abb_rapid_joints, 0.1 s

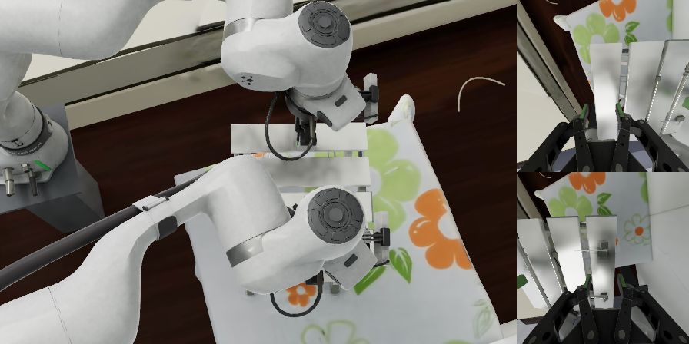R joints 13 -9 -4 -114 4 106 25, 509 -189 380, 0 8 -100, -27 -96 -8, 60. L joints -40 12 19 -87 -6 98 -3, 564 20 384, -2 -2 -100, -28 -96 3, 60. Camera 375 -351 1439, 8 28 -96, 96 -27 0
T_ROB_R: MoveAbsJ [12.7,-8.8,-4.1,-113.8,3.9,106.0,24.9], vmax, fine, tool0;
T_ROB_R: g_MoveTo 60.2;
T_ROB_L: MoveAbsJ [-40.2,12.3,18.9,-87.5,-5.7,98.5,-3.1], vmax, fine, tool0;
T_ROB_L: g_MoveTo 60.1;

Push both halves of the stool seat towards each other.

T_ROB_R: MoveAbsJ [13.0,-10.7,-4.0,-117.6,5.2,109.6,25.0], vmax, fine, tool0;
T_ROB_R: g_MoveTo 60.9;
T_ROB_L: MoveAbsJ [-40.2,10.2,18.6,-91.8,-7.3,101.9,-3.2], vmax, fine, tool0;
T_ROB_L: g_MoveTo 60.5;
